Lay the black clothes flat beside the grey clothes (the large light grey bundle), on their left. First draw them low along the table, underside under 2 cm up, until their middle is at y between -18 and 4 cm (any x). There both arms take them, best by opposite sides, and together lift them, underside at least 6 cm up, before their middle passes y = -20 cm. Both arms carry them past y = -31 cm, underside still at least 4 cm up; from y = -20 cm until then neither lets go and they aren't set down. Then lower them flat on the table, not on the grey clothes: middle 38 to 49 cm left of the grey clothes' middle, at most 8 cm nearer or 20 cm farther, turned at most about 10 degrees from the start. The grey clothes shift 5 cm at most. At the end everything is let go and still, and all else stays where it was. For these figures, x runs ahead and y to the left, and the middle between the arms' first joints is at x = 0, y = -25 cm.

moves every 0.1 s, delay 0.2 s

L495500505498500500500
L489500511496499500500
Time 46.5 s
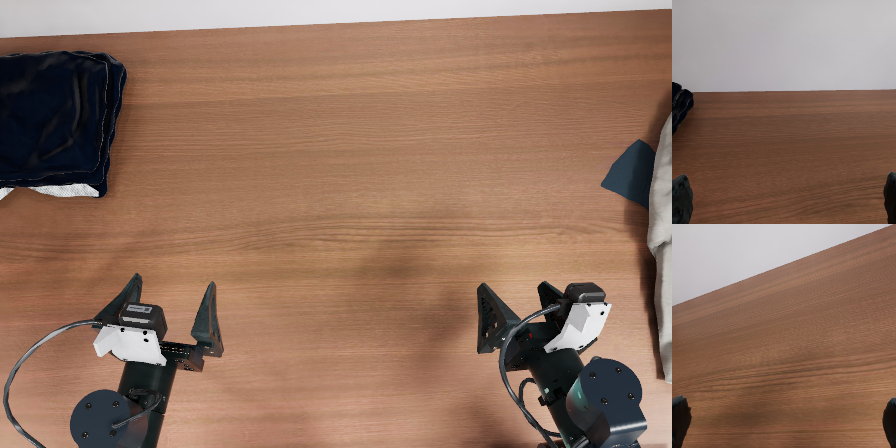C569 R552690302476528593591540512092 L448682304516508598598492484092

L478502524491499501500
L471499533489500502500
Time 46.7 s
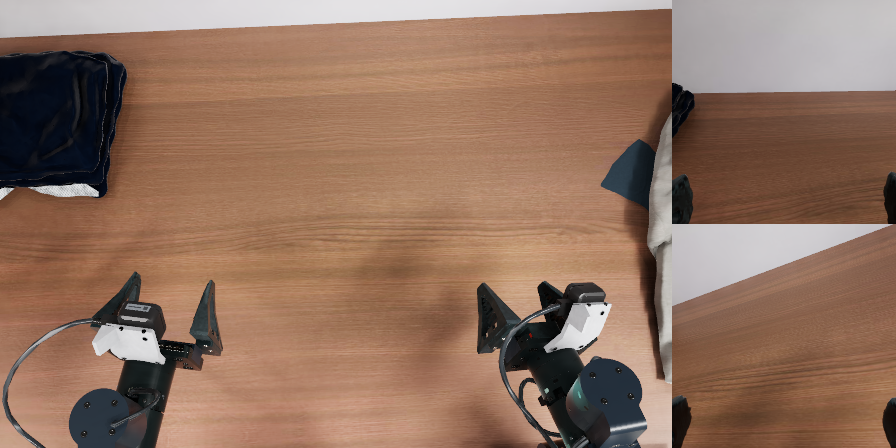C569 R552690302476528593591540512092 L446683306514510599599492487092

L461494544486500502500
L456488552486501503500
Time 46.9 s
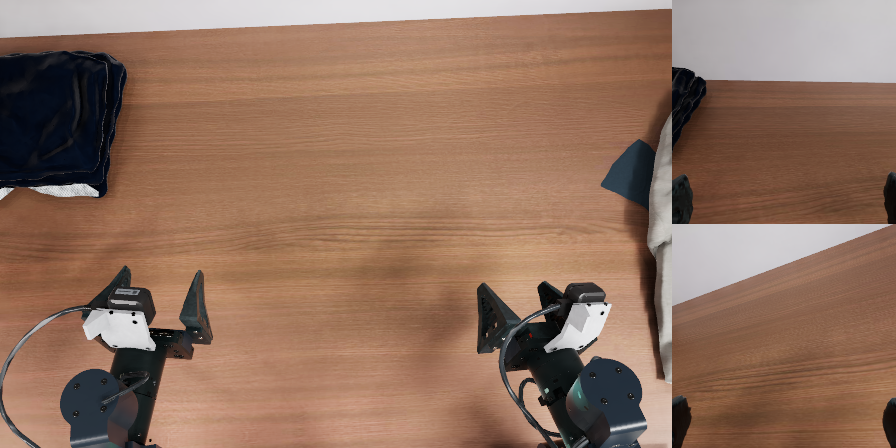C569 R552690302476528593591540512092 L440687311510519598599490492092

L451486558487501504500
L448486560488501505500
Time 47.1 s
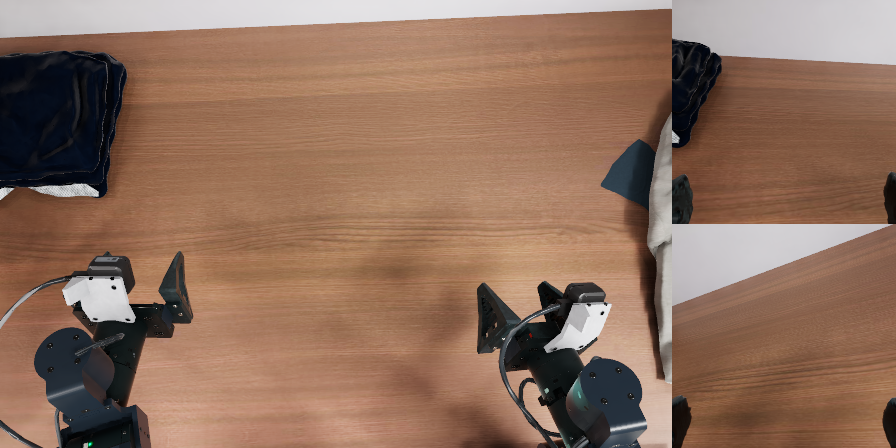C569 R552690302476528593591540512092 L430689321508535594599488496092

L446490560487501506500
L444490562487500507500
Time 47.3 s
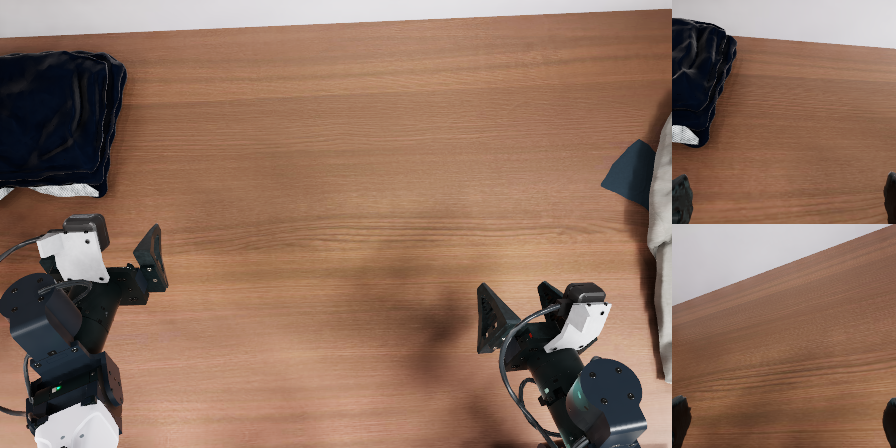C569 R552690302476528593591540512092 L423690328507543590599487498092

L441492563487499507500
L438494563487497508500
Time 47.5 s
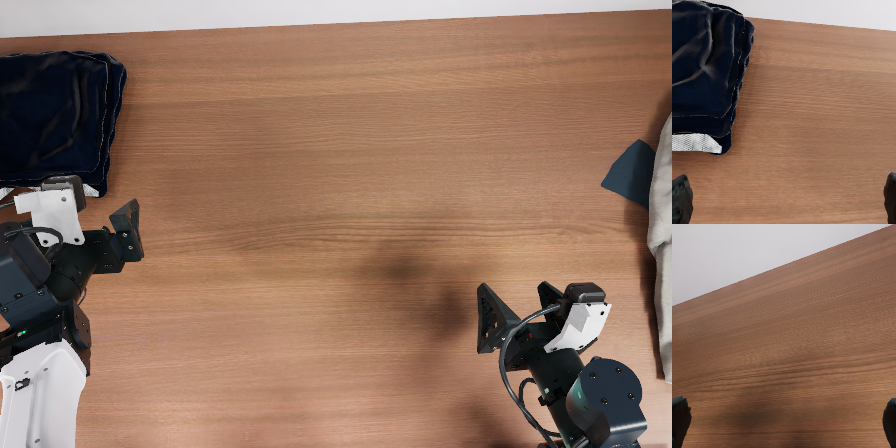C569 R552690302476528593591540512092 L415692337507553584599487500092

L434498562487496508500
L433501562486495509500
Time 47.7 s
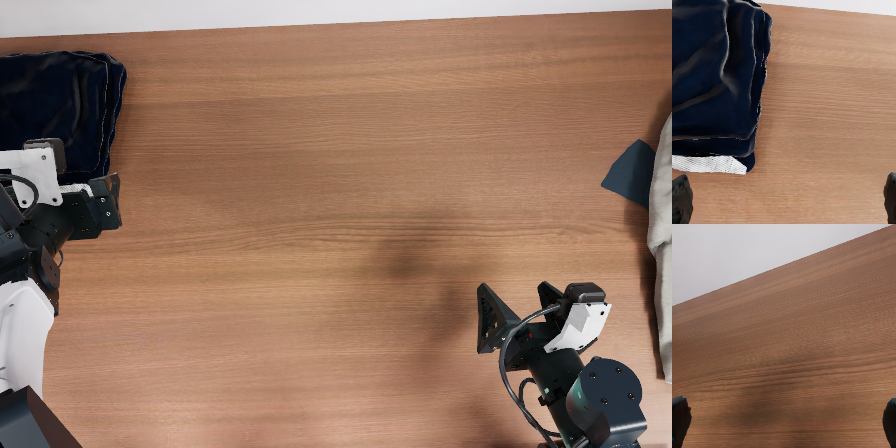C569 R552690302476528593591540512092 L407693347506562578599488502092

L433504560486495509500
L434505558487495509500
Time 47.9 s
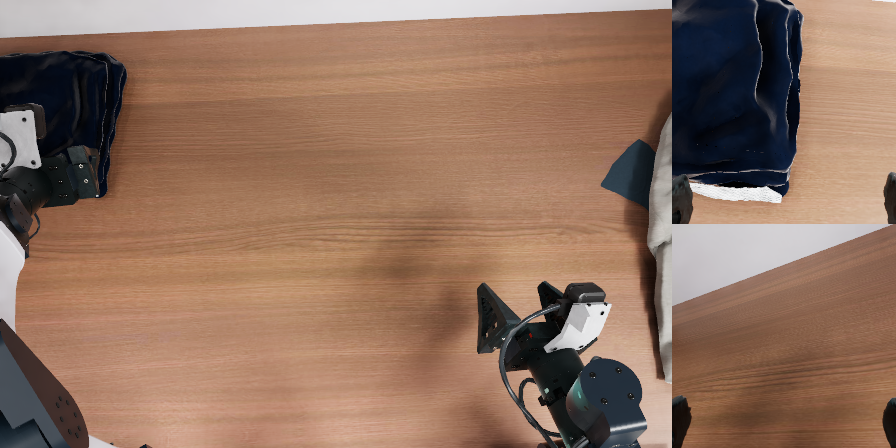C569 R552690302476528593591540512092 L398695357504571571599490505092

L442503549490496508500
L450502540493496508500
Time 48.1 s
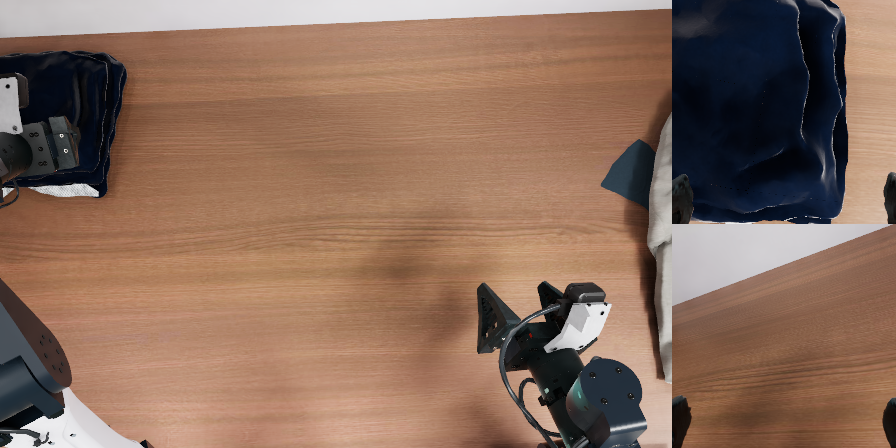C569 R552690302476528593591540512092 L389698367501578562599492508092

L465498526496497507500
L475496517499498506500
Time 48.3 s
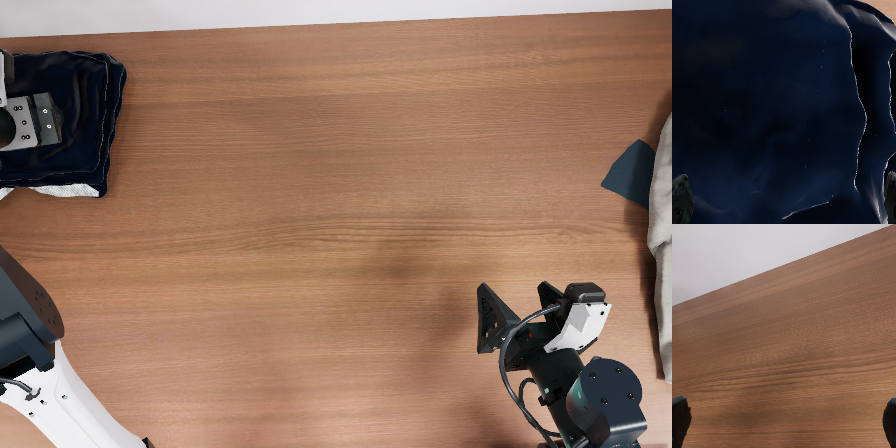C569 R552690302476528593591540512092 L382700373499582557599495510092

L483494509501499504500
L488494506502500503500
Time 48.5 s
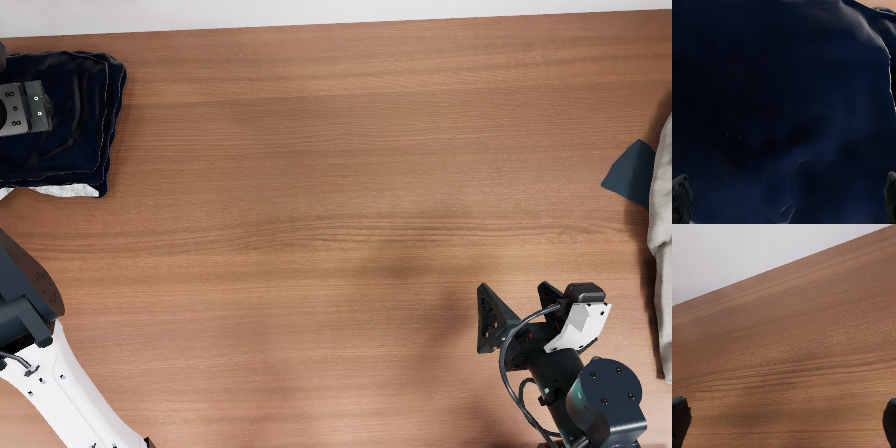C569 R552690302476528593591540512092 L379701376496584555599497511092

L490497503502500503500
L491498502
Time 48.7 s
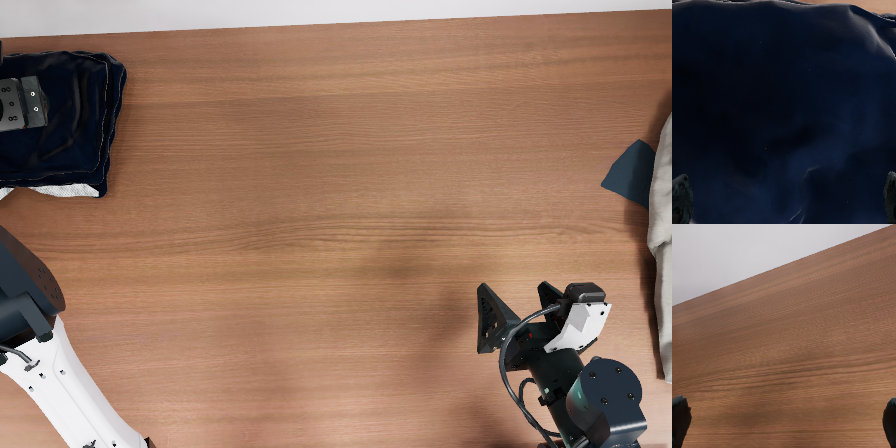C569 R552690302476528593591540512092 L378700377496583555599498511092

L491499502
L491499501
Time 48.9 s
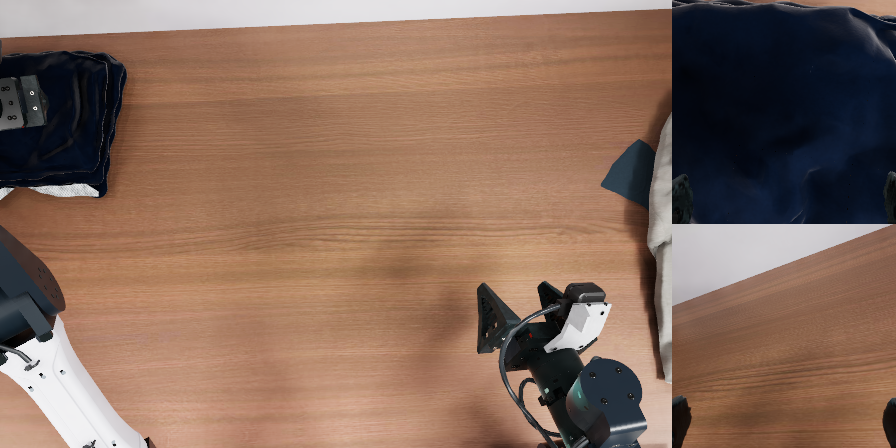C569 R552690302476528593591540512092 L378699377495583556599498511092

L491499501
L491499501
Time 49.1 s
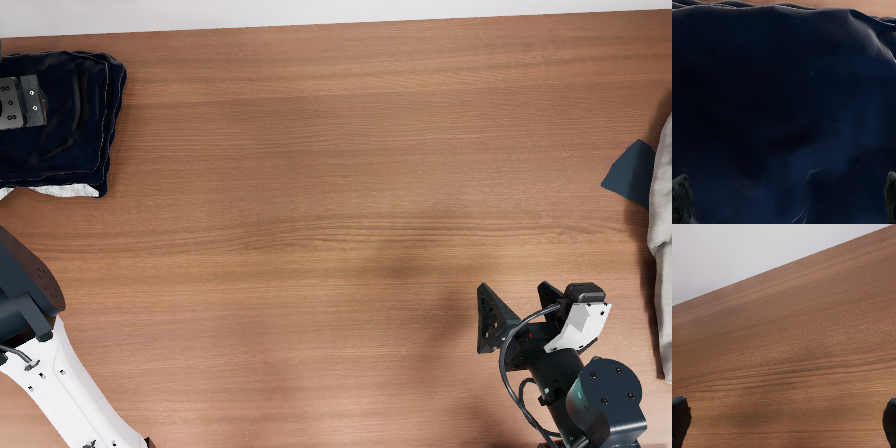C569 R552690302476528593591540512092 L378699377495583556599499511092

L491499501
L492499502
L492499502
L493499502
L493499502
L494499502
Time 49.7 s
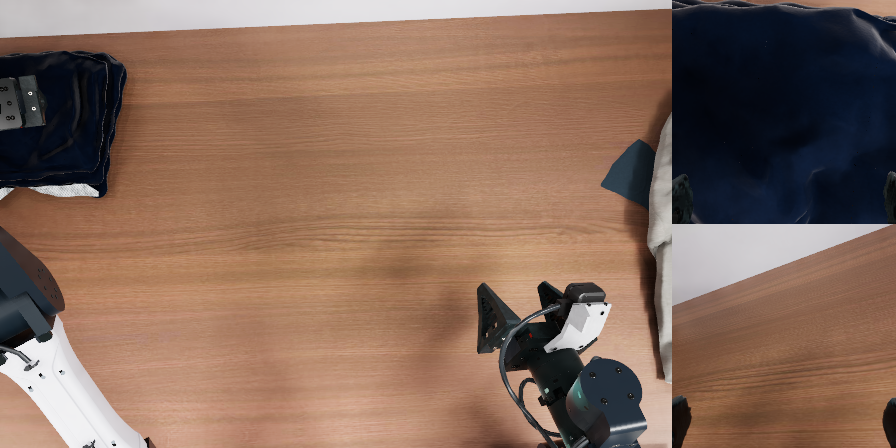C569 R552690302476528593591540512092 L377699377495583556599499511092

L494499502
L494499502
L494499502
L494499502
L494500502
L494500502
L494499502
L494500502
L494500502
L494500502
L494499502
L494504502
L494509503
L494522502
L495536499
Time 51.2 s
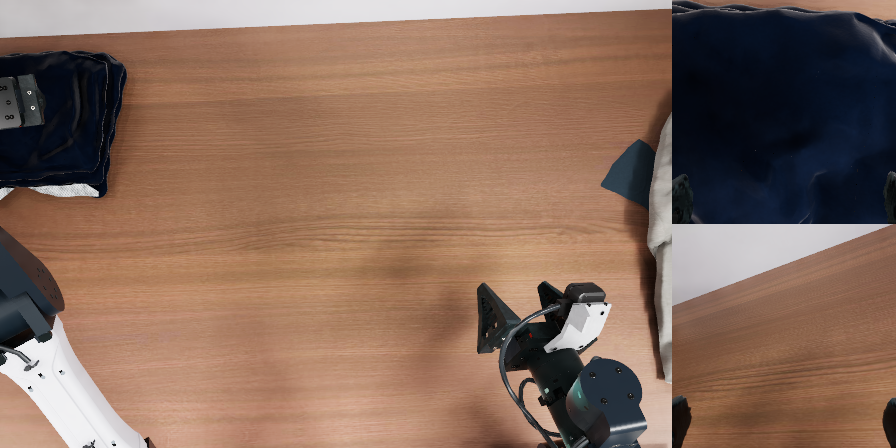C569 R552690302476528593591540512092 L377699378494581558599500511092

L496549497497499498500
L495556498496499498500
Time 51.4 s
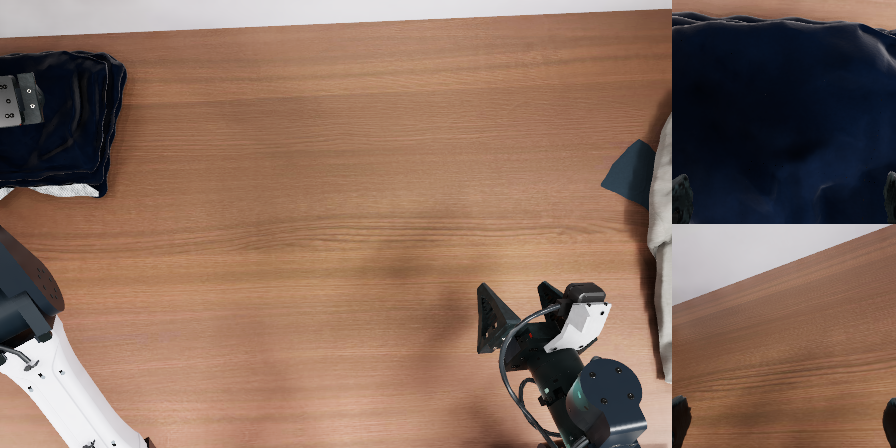C569 R552690302476528593591540512092 L376702379493581559599501511092

L498558496496499498500
L499556494496499498500
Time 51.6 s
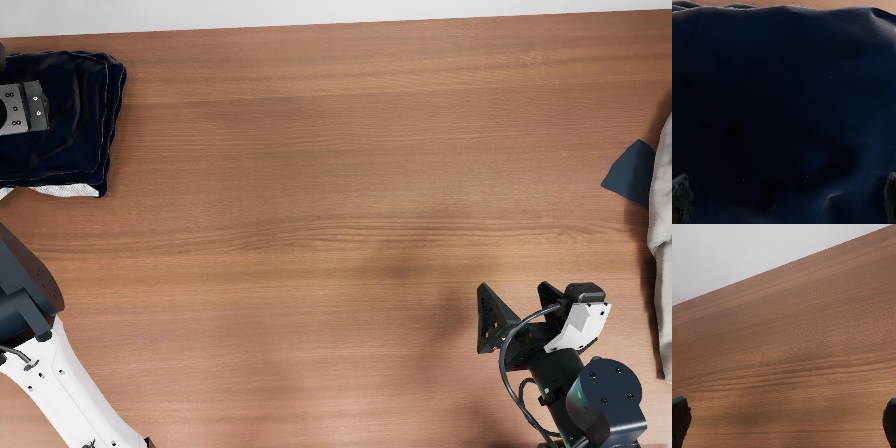C569 R552690302476528593591540512092 L376708380493580559599500511092

L513560483492499497500
L525562473489498496500
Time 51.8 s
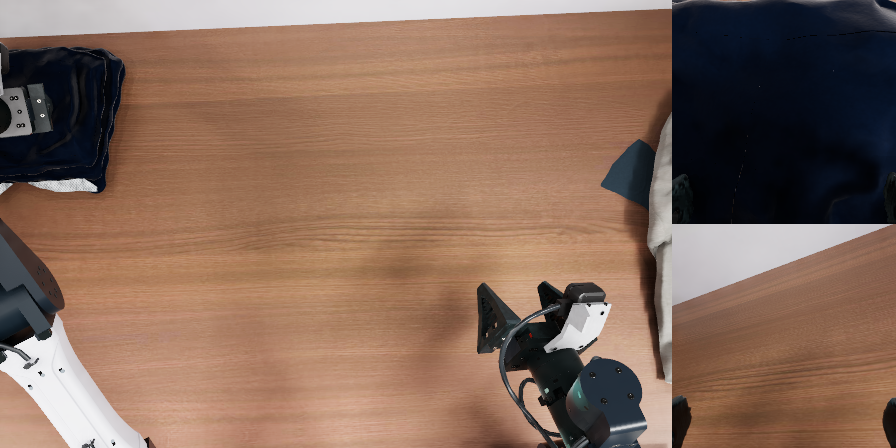C569 R552690302476528593591540512092 L375708383493576564600501510092

L544561462486498496500
L561559454484498495500
